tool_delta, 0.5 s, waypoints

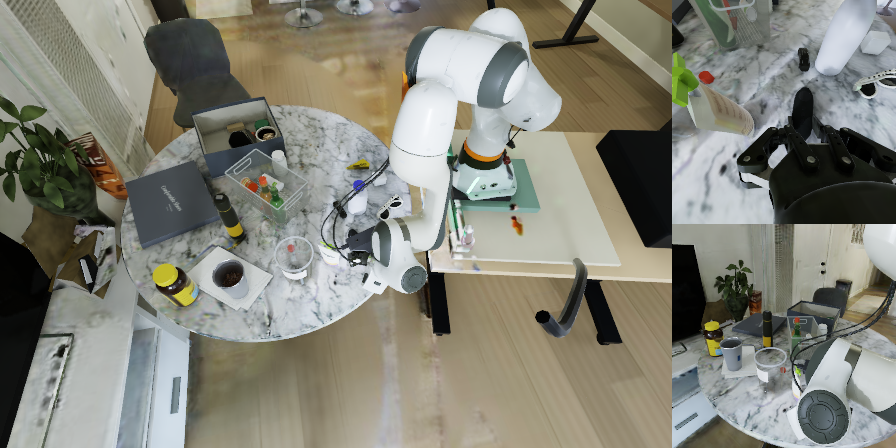R 76 950 521, -31 71 63, 90 0 44, 40. Camera 967, 0 84 54, 100 0 0

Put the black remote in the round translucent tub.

R519499481500499500460
